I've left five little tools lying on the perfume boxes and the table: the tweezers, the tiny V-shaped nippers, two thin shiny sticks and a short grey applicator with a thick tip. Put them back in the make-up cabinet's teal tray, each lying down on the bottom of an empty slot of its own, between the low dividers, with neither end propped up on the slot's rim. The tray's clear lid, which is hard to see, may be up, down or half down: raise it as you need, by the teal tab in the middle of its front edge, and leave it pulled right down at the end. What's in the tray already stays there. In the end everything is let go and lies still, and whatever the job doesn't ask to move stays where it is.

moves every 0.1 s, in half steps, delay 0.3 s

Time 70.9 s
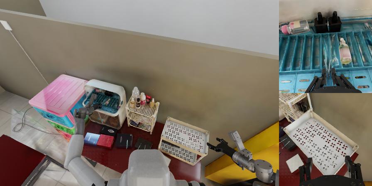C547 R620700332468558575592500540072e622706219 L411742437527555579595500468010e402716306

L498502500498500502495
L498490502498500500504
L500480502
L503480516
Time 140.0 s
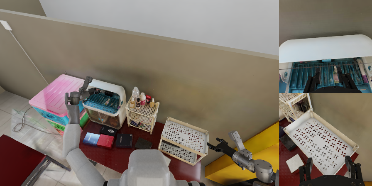C547 R620700332468558575592500540072e622706219 L415694438528550582594500467038e403696315

L504508520
L509512533
L514512529
L510510523
L508512519
L507512517
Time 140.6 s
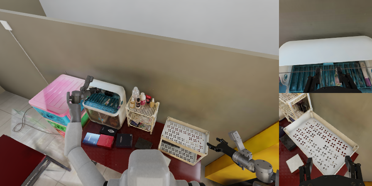C547 R620700332468558575592500540072e622706219 L415695442528550582595501468038e406695317

L505510516
L505506510
L504508506
L502510506
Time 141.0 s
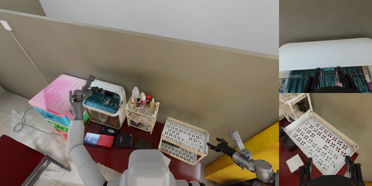C547 R620700332468558575592500540072e622706219 L417697446528550582595501468038e409694320

L503516508
L503516508
L502512504500500498462
L500508500500500498462
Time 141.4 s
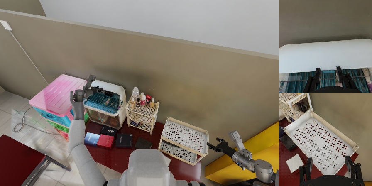C547 R620700332468558575592500540072e622706219 L417698448528550582595501467038e410694321

L500506500500500500473
L500506500500500500473
L500506500500500500473
L500506500
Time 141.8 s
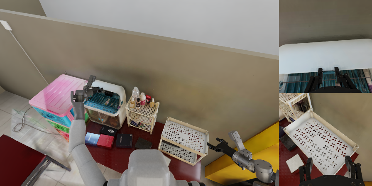C547 R620700332468558575592500540072e622706219 L418699449528550582595500468028e410694321

L500506500
L500506500
L500504500
L500504500
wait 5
L497504492498500500506
L495504484
L492508477
L492508473
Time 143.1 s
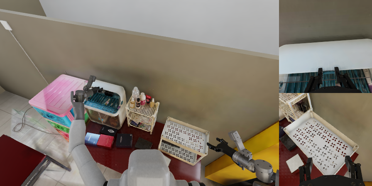C547 R620700332468558575592500540072e622706219 L417699449528549582595500467028e410695321

L489512467
L487514461502500500500
L484520455504500498500
L484524453506502498500
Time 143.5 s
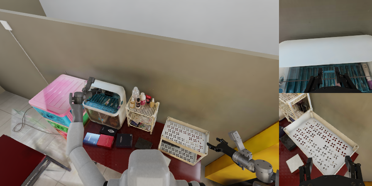C547 R620700332468558575592500540072e622706219 L416700444528550582595500468028e406698317

L484530455516502495490
L486534455525500492490
L487540457529500490490
L487542461529500490490e469534406
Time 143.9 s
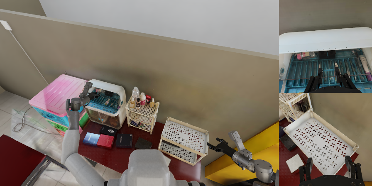C547 R620700332468558575592500540072e622706219 L413704436530545585594500467028e399705307

L489544465531500490490e475524416
L490548469531500490490
L492550473531500490490
L492550475531500490490
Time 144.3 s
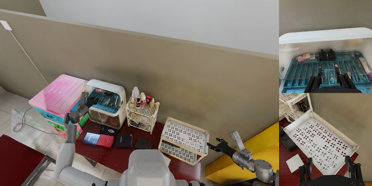C547 R620700332468558575592500540072e622706219 L410709429532521592594500467028e393715290

L494554478531500488490
L495556482531500488490
L497554486529500488490
L497552492527500488490
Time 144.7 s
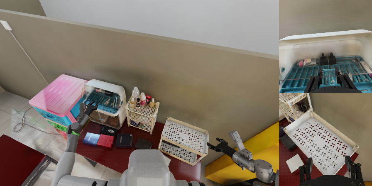C547 R620700332468558575592500540072e622706219 L409716423533493594594501467028e393722280

L500542496517500491490
L500534500511500493490
L502528502514500495490
L502524502512500495490
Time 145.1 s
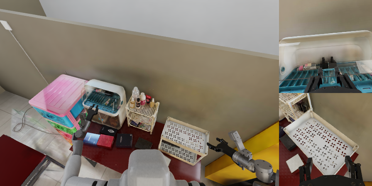C547 R620700332468558575592500540072e622706219 L408724420531470590595501468028e400733281

L502520504510500495490
L502512504506502498490
L502512506506502498490
L502512504510500495490
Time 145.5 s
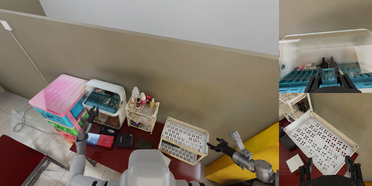C547 R620700332468558575592500540072e622706219 L407729420530460587595501468028e406739285

L502512504512500495490
L502506504508500495490
L502498504
L504494504
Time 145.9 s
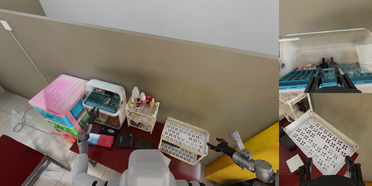C547 R620700332468558575592500540072e622706219 L407732420529454584595500468028e409741288

L504494504
L502494504
L502494504
L504494504
L504494504
L504494504
L502494504
L504494504
L504494504
L504494504
L502494504
L502494504500502500514
L504494504500502500512
L502492504502500500508
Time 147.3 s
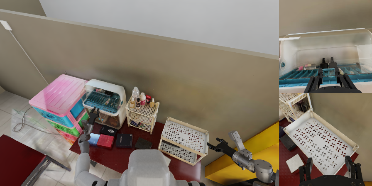C547 R620700332468558575592500540072e622706219 L407733420528452583595500468028e412742290

L500490502
L500490502
L500490502
L493488485
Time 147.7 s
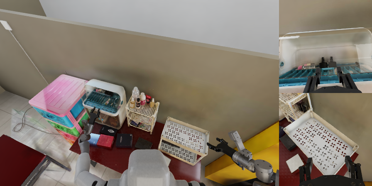C547 R620700332468558575592500540072e622706219 L408734420529452583594500467038e412742290

L487488467
L488490473
L487472465
L482450449
L485462463
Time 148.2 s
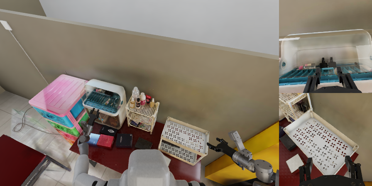C547 R620700332468558575592500540072e622706219 L407733416529452583595500467038e410742286

L499486486
L502494500
L500490500
L500490500
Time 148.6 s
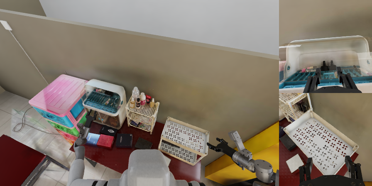C547 R620700332468558575592500540072e622706219 L404728409528452583595500468038e405740278

L500490502
L498490502
L498490502
L500490500
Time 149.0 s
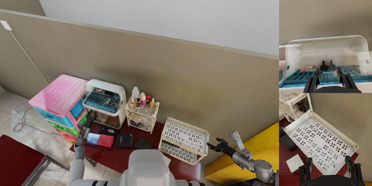C547 R620700332468558575592500540072e622706219 L404728409529452583595500467038e405740278

L500490500
L498490502
L498490502
L498490500
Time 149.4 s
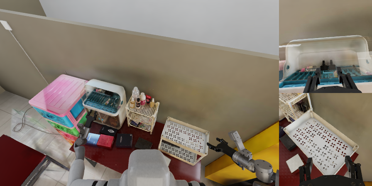C547 R620700332468558575592500540072e622706219 L404728409529452583595500467038e405740278

L498490500
L500490502
L498490502
L498490502
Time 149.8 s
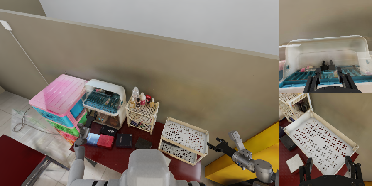C547 R620700332468558575592500540072e622706219 L404728409529452583595500467038e405740278

L500490500
L500490500
L498490502
L498490502
L498490502
L498490500
done
